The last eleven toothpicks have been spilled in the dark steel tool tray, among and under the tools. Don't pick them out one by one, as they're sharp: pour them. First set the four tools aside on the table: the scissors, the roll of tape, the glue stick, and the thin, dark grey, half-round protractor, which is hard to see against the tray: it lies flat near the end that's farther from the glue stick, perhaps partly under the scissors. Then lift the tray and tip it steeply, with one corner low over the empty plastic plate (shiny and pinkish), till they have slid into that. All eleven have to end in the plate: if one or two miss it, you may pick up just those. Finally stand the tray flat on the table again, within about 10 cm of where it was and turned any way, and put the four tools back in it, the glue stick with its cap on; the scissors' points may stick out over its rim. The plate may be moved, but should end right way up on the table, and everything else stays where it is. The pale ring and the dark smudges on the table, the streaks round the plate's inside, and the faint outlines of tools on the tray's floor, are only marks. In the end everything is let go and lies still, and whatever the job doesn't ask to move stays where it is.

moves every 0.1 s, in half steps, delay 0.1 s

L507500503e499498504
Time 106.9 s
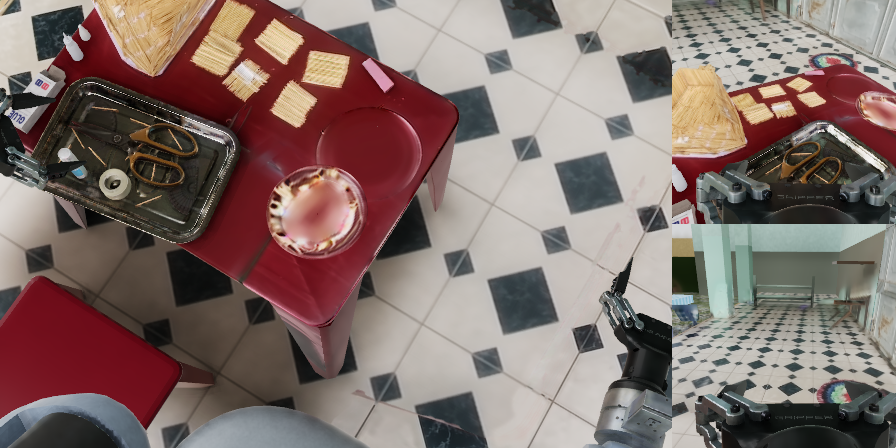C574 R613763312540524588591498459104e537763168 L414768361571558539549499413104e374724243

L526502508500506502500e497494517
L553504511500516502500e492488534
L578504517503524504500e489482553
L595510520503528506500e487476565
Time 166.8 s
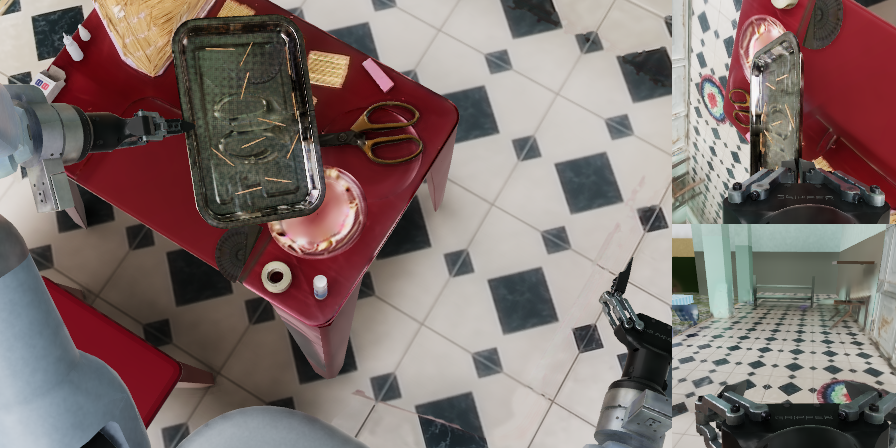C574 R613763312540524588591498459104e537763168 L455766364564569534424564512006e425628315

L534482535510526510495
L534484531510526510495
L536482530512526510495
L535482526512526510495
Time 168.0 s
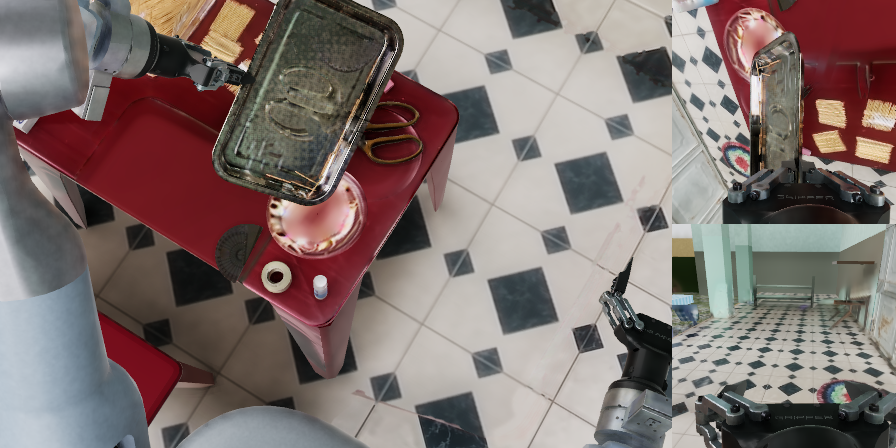C574 R613763312540524588591498459104e537763168 L476754375564575517435541564006e446623315

L521492503509514503495
L523492502509514503495
L515494504506508501495
L513496504506506501495
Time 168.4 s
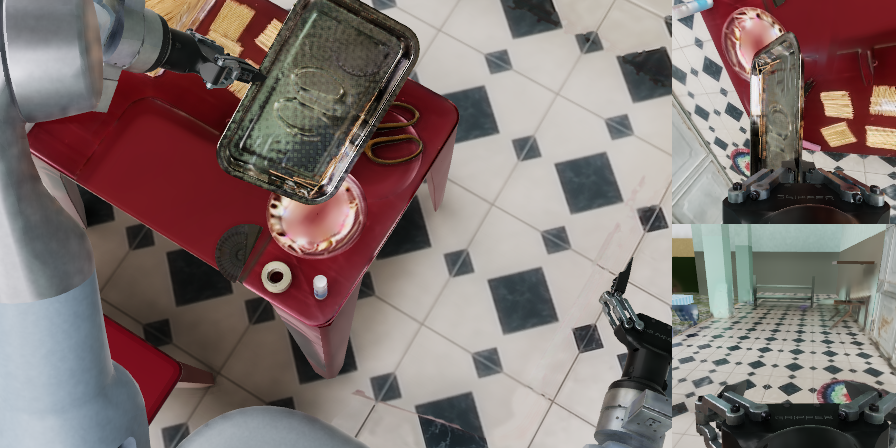C574 R613763312540524588591498459104e537763168 L479752375564576515441536572006e448622314

L513496502506508501495
L516494499506508501495
L516494499506508501495
L516494501506510501495
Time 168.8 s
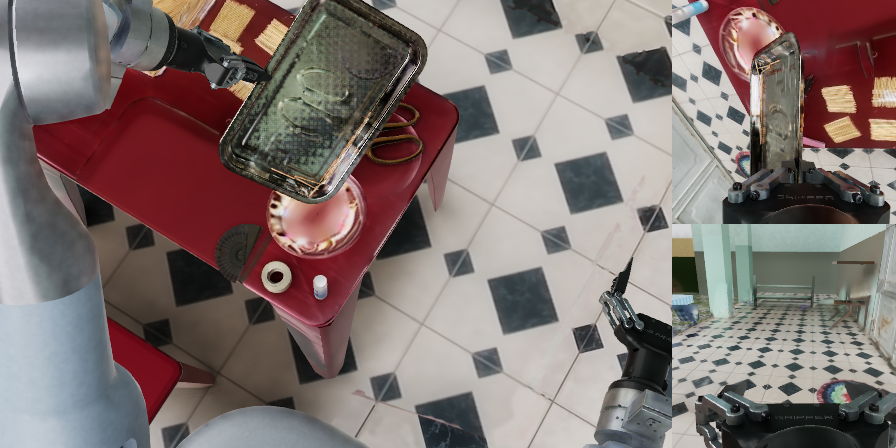C574 R613763312540524588591498459104e537763168 L482752374564576514444533576006e450621314

L511494504504506501495
L505496505
L503498506
L503498506
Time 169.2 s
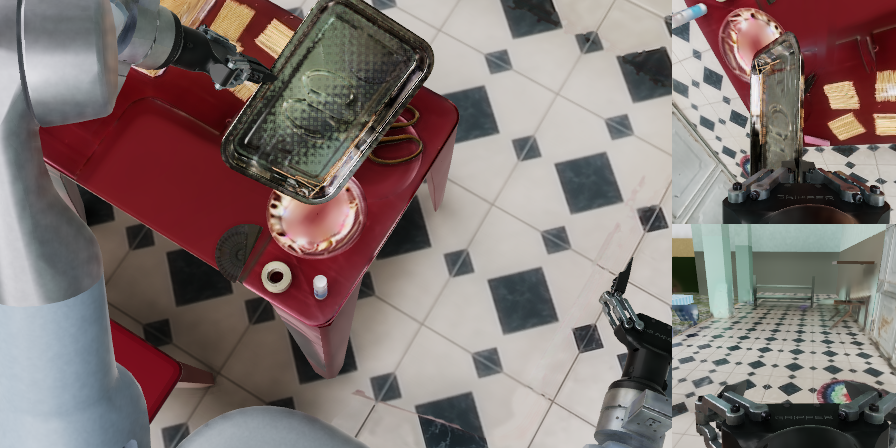C574 R613763312540524588591498459104e537763168 L483751374564576513447531579006e451621313

L503498506
L503498506
L503500504
hold
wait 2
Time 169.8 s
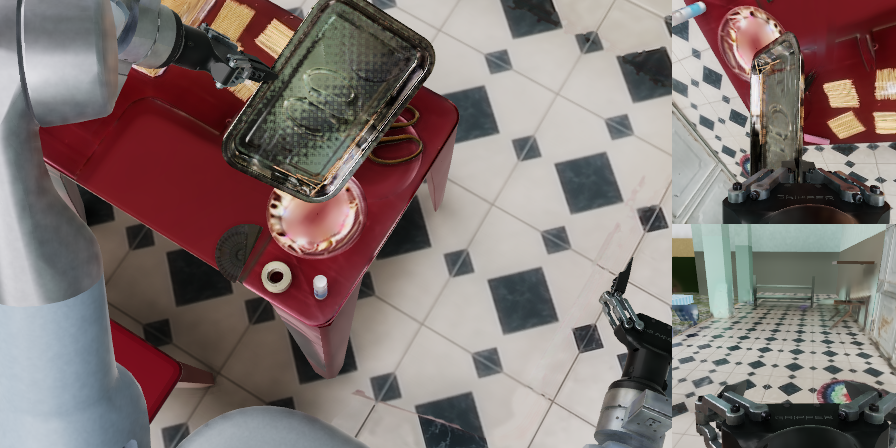C574 R613763312540524588591498459104e537763168 L483751375564576513447531579006e451621313

hold
L507498495507510495495
L512494488512518488495
L511498484511520484495
L509500484512520486495
L510500486512520486495
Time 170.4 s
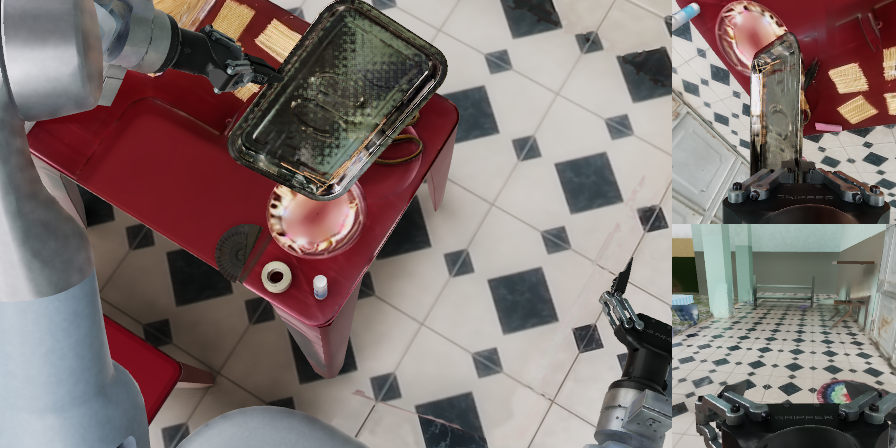C574 R613763312540524588591498459104e537763168 L486750373571569511460527587006e447623315

L510500486510520486495
L506502489510518486495e443522512
L504500489510516486495e437522509
L505494493510512486495
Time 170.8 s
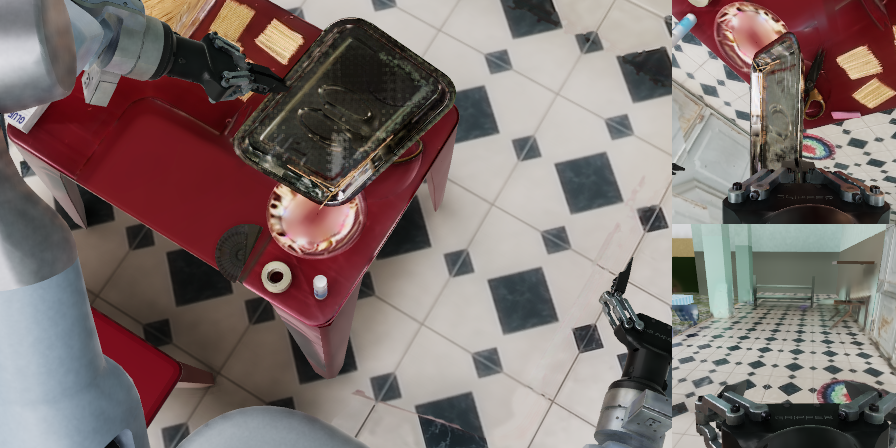C574 R613763312540524588591498459104e537763168 L487750370579561505475524594006e440627318

L507492493510514490495
L504496489509512492495e449514499
L500500488509510492495e438514494
L501492492510508490495
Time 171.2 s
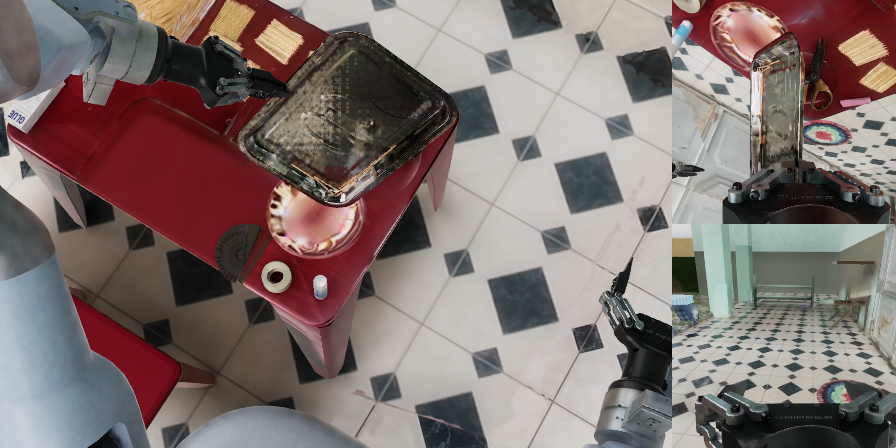C574 R613763312540524588591498459104e537763168 L488749368583556502485518597006e431630318

L503492491511510492495
L500494488511508494495e450512490
L498498486511508494495e437516487
L500490488508506490495
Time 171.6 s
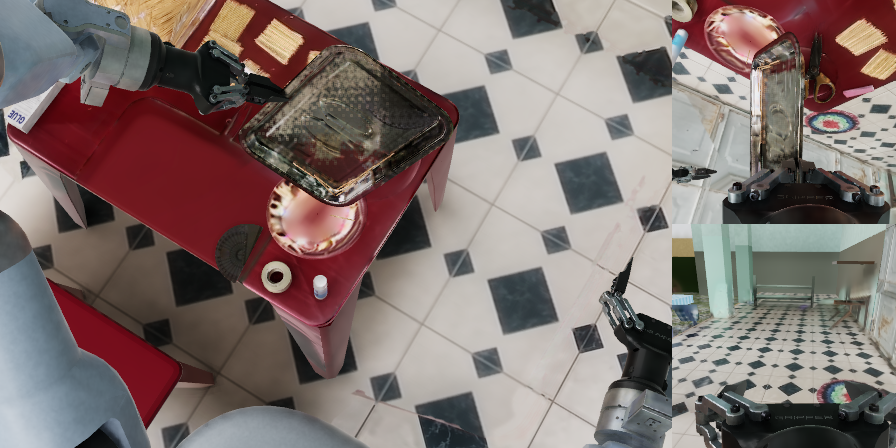C574 R613763312540524588591498459104e537763168 L488749366585553501493510599006e423632317

L502490486509506492495
L497494482511504494495e444514481
L497496480509504494495e428518474
L499490482509502492495
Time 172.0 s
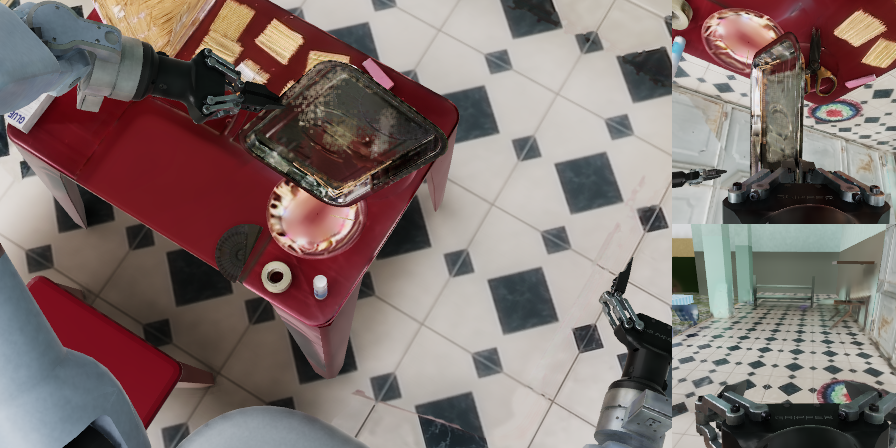C574 R613763312540524588591498459104e537763168 L486748363587549501498503600006e413635314

L501488484511500494495
L499492480511500494495e442512469
L498494476509500494495e439516466
L498492478510498496495
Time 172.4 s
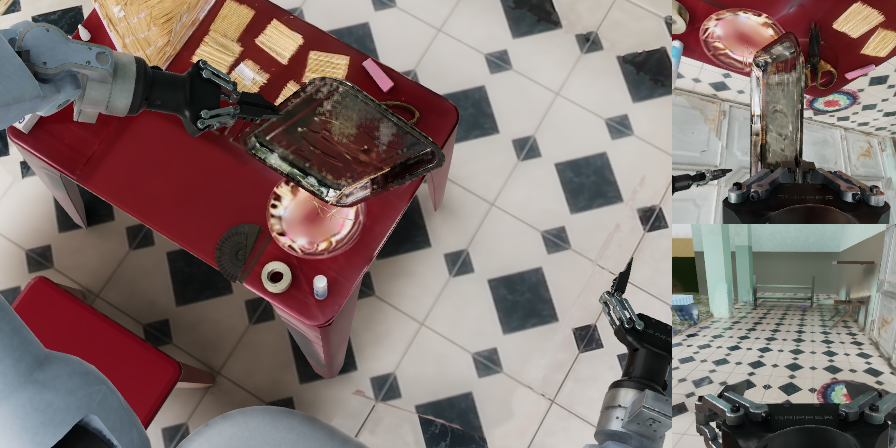C574 R613763312540524588591498459104e537763168 L486747359589546503499495600006e403637309

L498492476512498498495
L500494474510498498495e458506467
L502492477508498497495e458510467
L503492481508498497495
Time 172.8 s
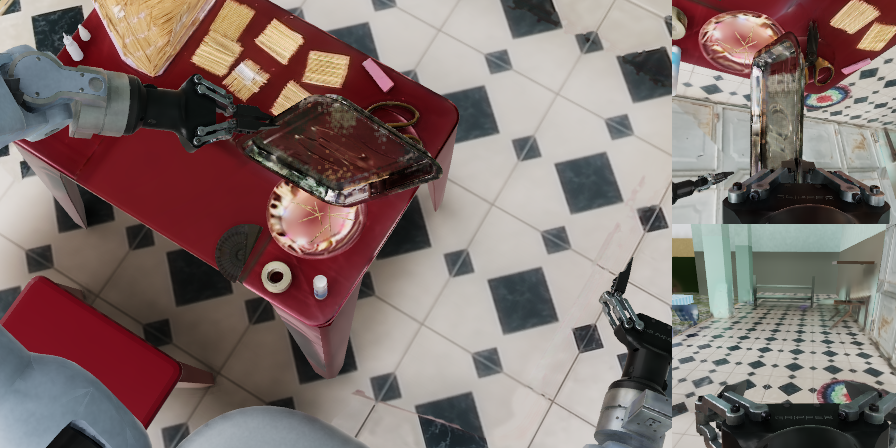C574 R613763312540524588591498459104e537763168 L485746355589545508498487599006e396638303

L501494484506496499495
L501496480506498499495e469508471
L501496480506498501495e458516467
L504494487504496497495
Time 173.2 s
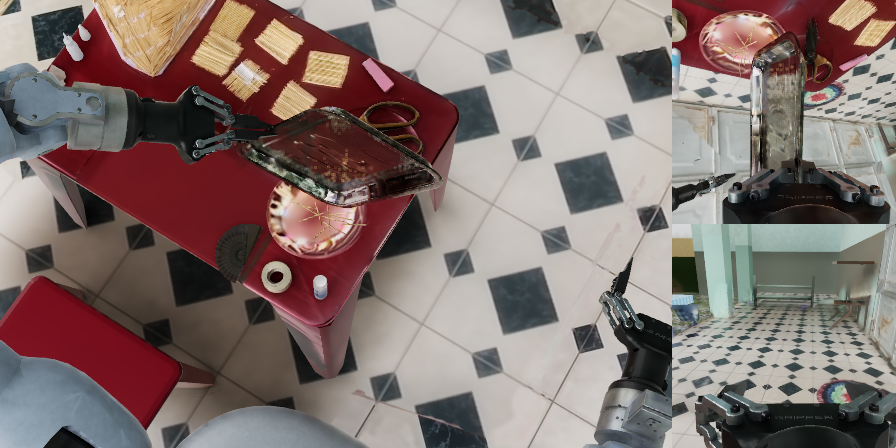C574 R613763312540524588591498459104e537763168 L485746352588545512496482598006e391638299

L505494491
L503498493e491506493
L501500496e491506493
L501500496
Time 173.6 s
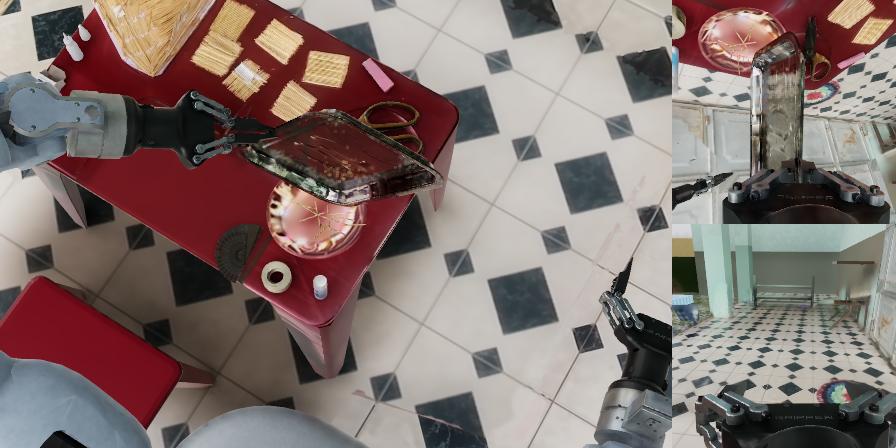C574 R613763312540524588591498459104e537763168 L485745352589544514494481598006e388639296

L501502494
L501502496
L501500496
hold
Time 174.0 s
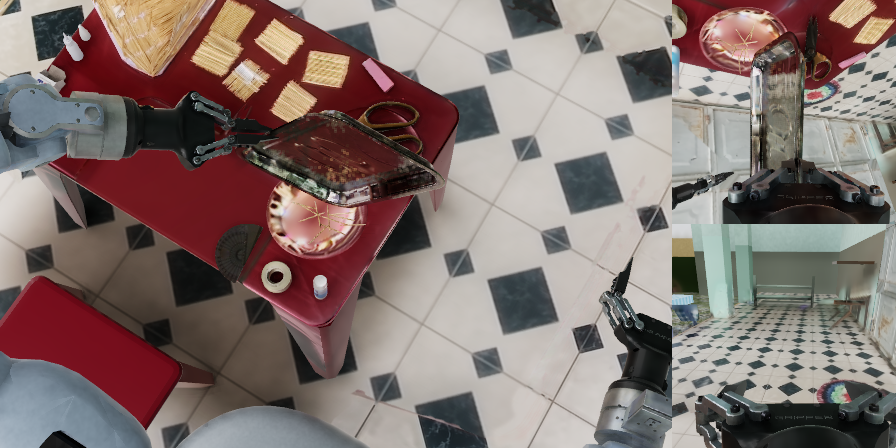C574 R613763312540524588591498459104e537763168 L485745351589544513495481598006e388639296

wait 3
L500494512492490510495
L500488524483478517495
L503480530479476520495e508464474
L503482528479478518495e504474479
L500482533478478514495
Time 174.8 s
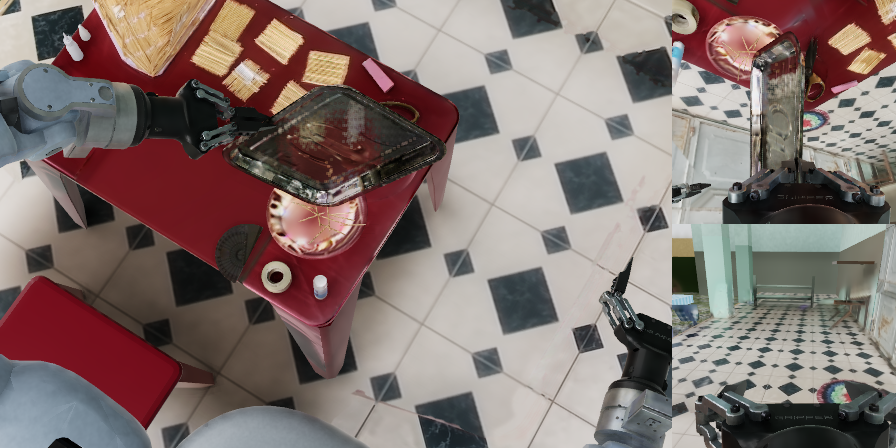C574 R613763312540524588591498459104e537763168 L484744356580557520481493598006e391633293

L496488535476478514495
L490498536474476513495
L486502539474476513495
L481508540473478511495
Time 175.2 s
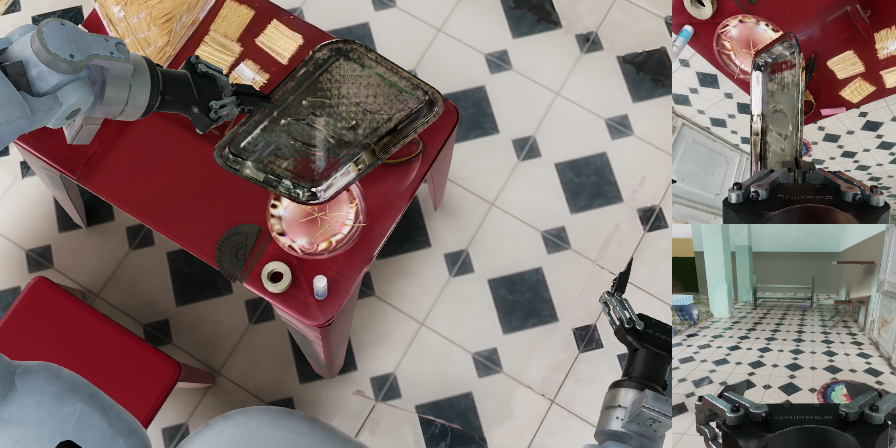C574 R613763312540524588591498459104e537763168 L482743362571568521464509593006e394629293

L477510543471478511495
L471518542471476509495
L471518542470478505495
L466526536468478502495
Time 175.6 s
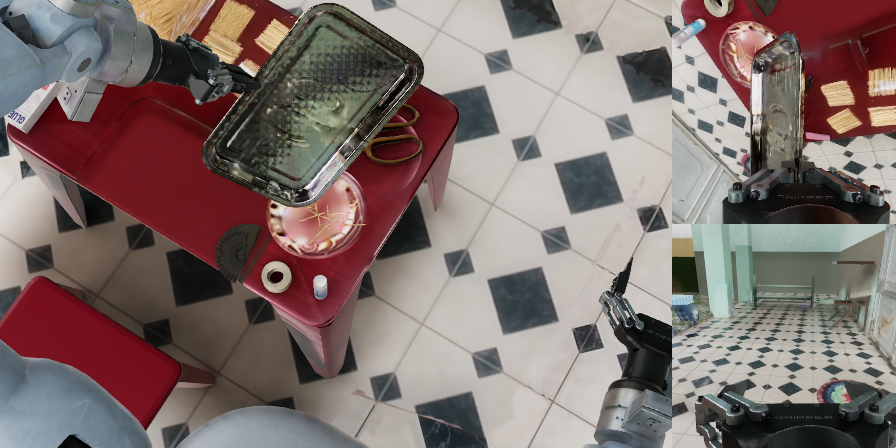C574 R613763312540524588591498459104e537763168 L477746369563576516448526581006e398629298

L462530537467478500495
L457538532467480498495
L456540528467482496495
L451546523466482494495
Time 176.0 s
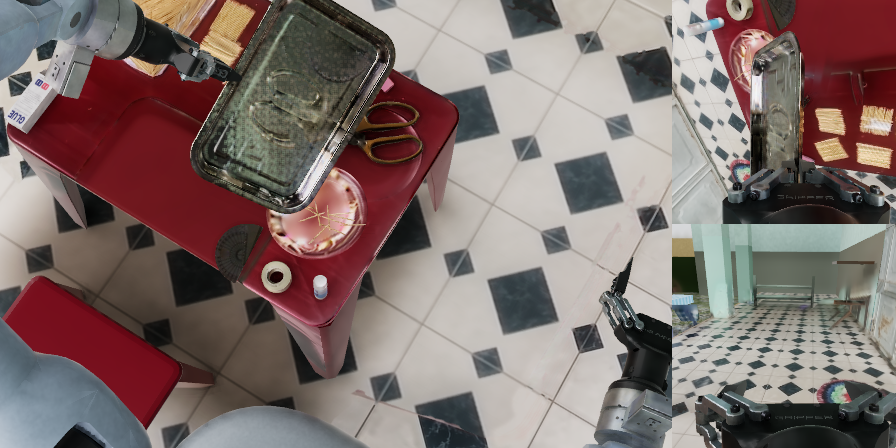C574 R613763312540524588591498459104e537763168 L470752374562578506438544565006e400635305

L449548521466480492495
L445552513467480487495e516554544
L444554508469480485495e518556544
L458540505481488493495
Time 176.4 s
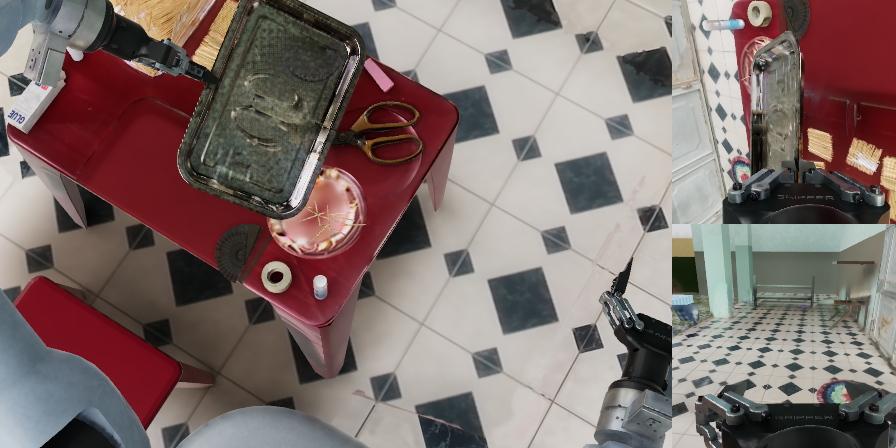C574 R613763312540524588591498459104e537763168 L461761376569572496436563544006e402645313

L457540499483488493495
L461536495479484483495
L461538495484484489495e505542519
L456540489486484490495e502536514
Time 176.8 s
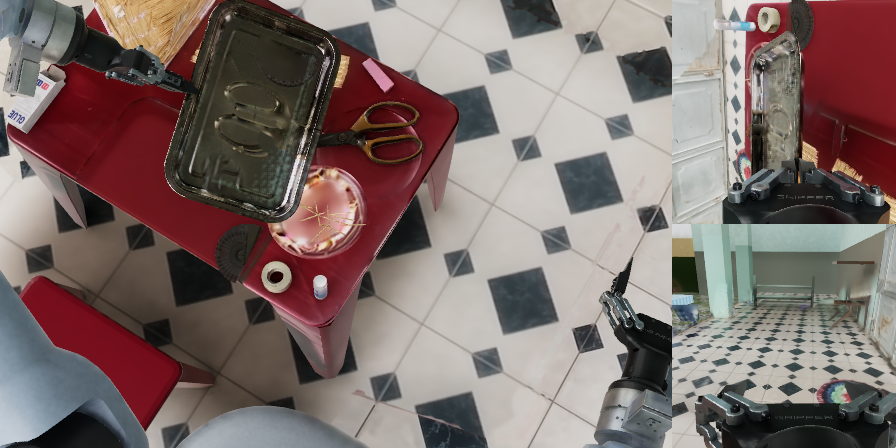C574 R613763312540524588591498459104e537763168 L453769376575566494438573528006e401655317

L455536485485482484495
L455538485486482488495
L450534480488476492495
L454520482494470489495
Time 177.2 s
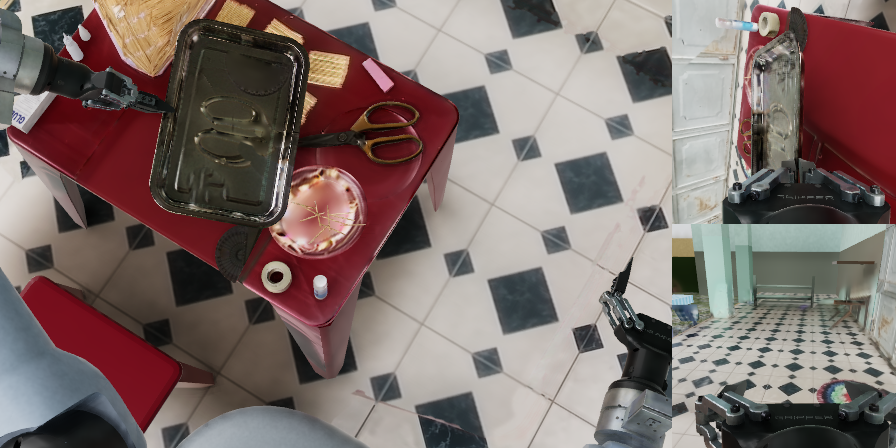C574 R613763312540524588591498459104e537763168 L444776373581559498442580513006e399663318

L462518478495478493495
L463512474495476495495e471492475
L462502478499466494495e475476470
L450512458497460494495
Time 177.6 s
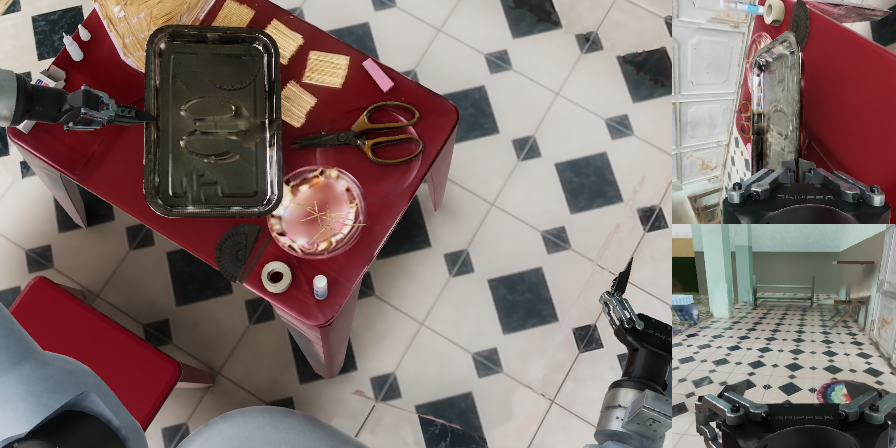C574 R613763312540524588591498459104e537763168 L434779369582555516445583499006e391663312

L455514449495460495495
L464510454497460496495
L465510451497462496495
L471510448497462496495
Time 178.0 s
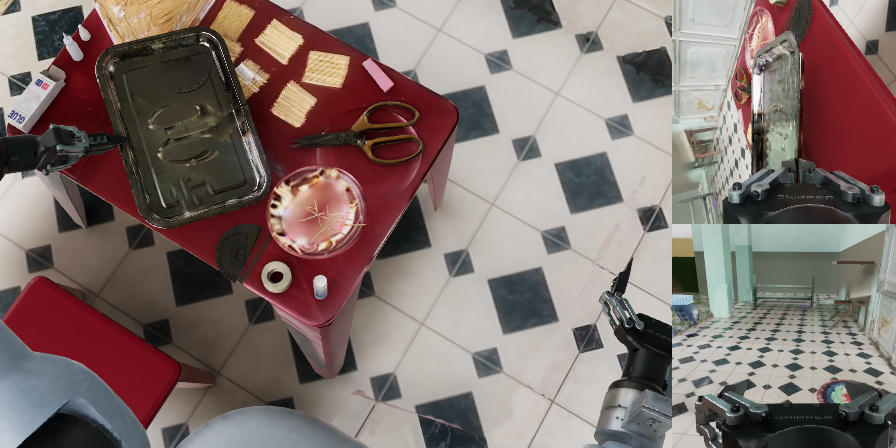C574 R613763312540524588591498459104e537763168 L426782362577552537449585485006e389658308

L475510450497460496495
L483508450497462496495
L488510451497462496495
L490512455499462496495
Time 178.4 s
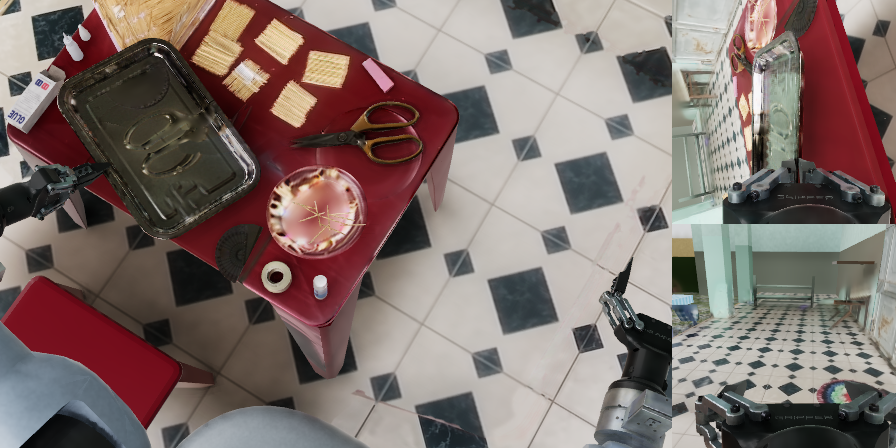C574 R613763312540524588591498459104e537763168 L420784353564552557457585471006e389657307

L494514454499460494495
L496522466497470494495
L496526478497480494495
L493530495497488494495
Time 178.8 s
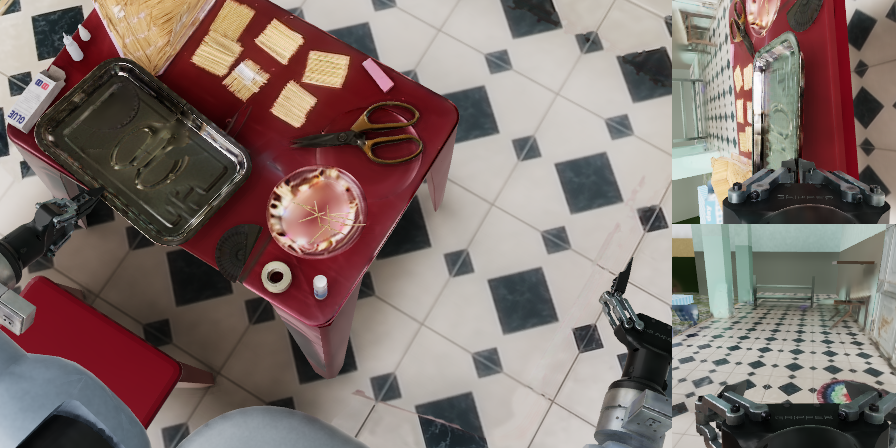C574 R613763312540524588591498459104e537763168 L418789345548551571468586460006e385661305

L498532500497494494495
L497524507
L497520507
L498520502
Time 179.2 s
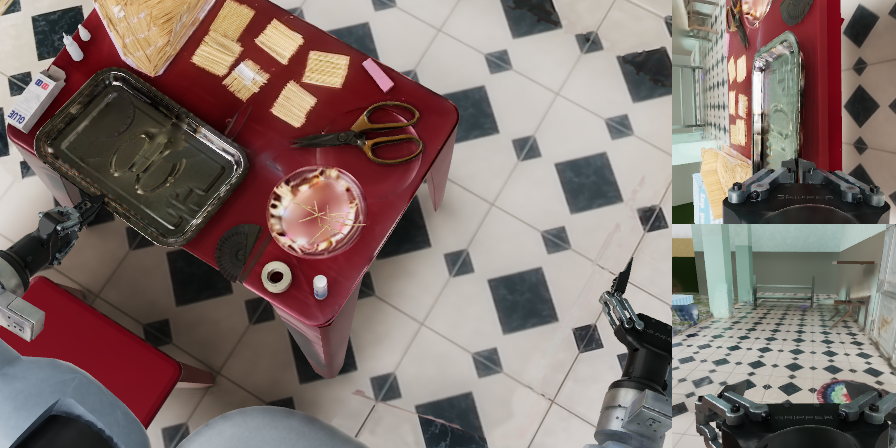C574 R613763312540524588591498459104e537763168 L418794346548550572471587459006e382666302

L498520500498498500495
L498516500
L496514501
L496516499
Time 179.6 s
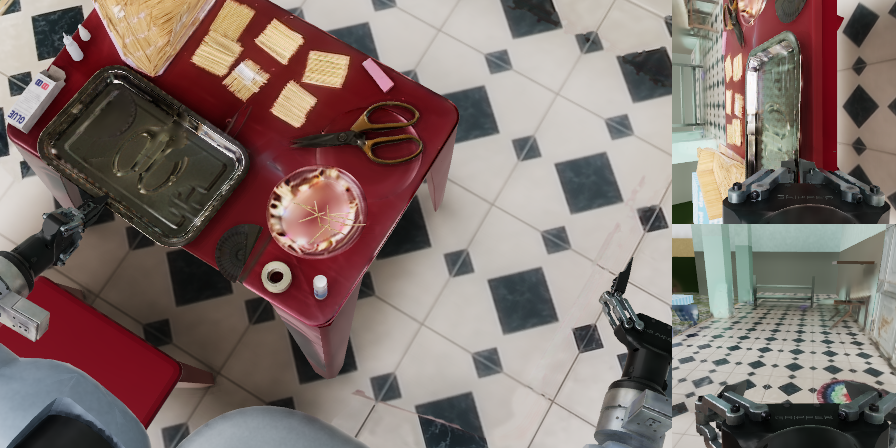C574 R613763312540524588591498459104e537763168 L418796346547550572472586458007e380668301

L496518499496500503494
L496516499
L498508498
L498504498
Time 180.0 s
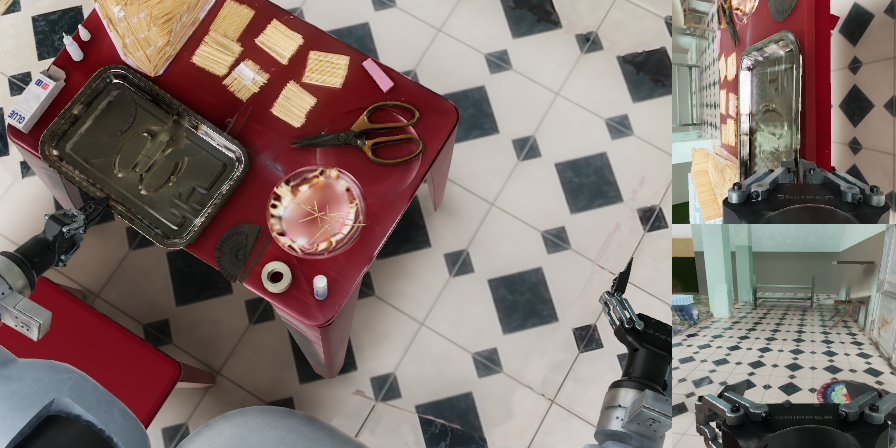C574 R613763312540524588591498459104e537763168 L418798346547551572471586458007e379669300

L498504498
L498504498
L498504498
L498504498
L498504498
L498504498
L498504498
L498502498
L497502496
L497504496
L498504498
L500498500498500500518
L500492502498500500518
L500492502500500500515
L502494500
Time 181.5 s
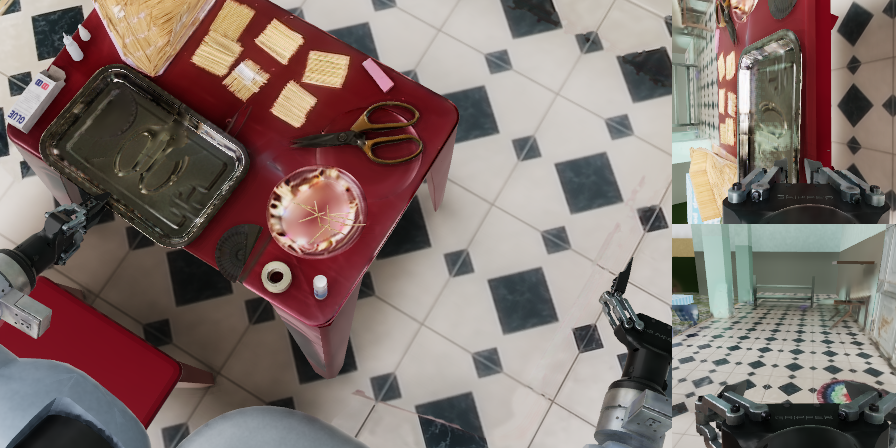C574 R613763312540524588591498459104e537763168 L418798346547552571471585457022e380669301

L491488481
L477480461
L479454459496500501500
L489428471
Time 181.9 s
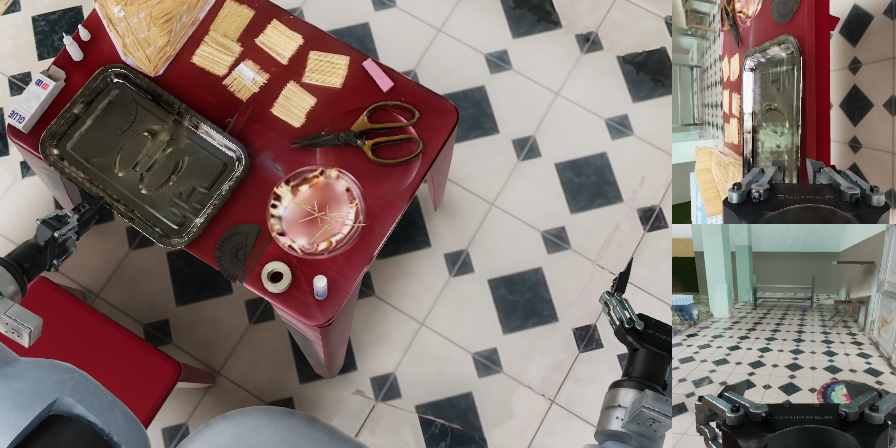C574 R613763312540524588591498459104e537763168 L415795342547552572471586457024e382666302

L528442495488494500500
L556474507478488500500
L563480511483492497500
L566484519485494496505
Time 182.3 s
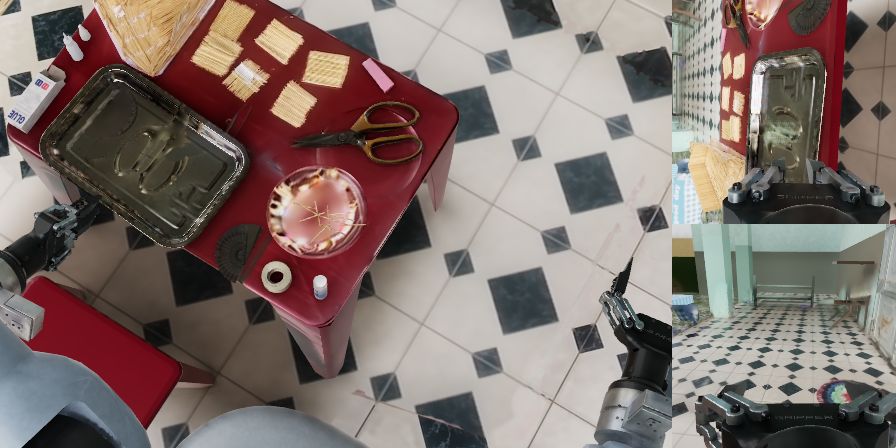C574 R613763312540524588591498459104e537763168 L419787341542560568472580447024e391653308

L567494521482490499505e519456495
L580486529483492497500e517454491
L580486529483492497500
L580488529481490497500
